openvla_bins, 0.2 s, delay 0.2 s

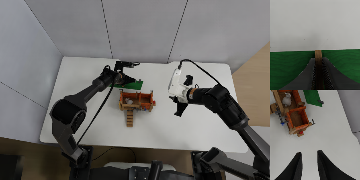R 163 21 692, -36 -1 93, 33 -93 12, 20. L -61 -58 936, 22 2 98, 97 11 -22, 9. Camera 968, 1 -42 -91

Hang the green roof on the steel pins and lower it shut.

128 128 128 128 128 128 50 136 141 112 119 115 126 1
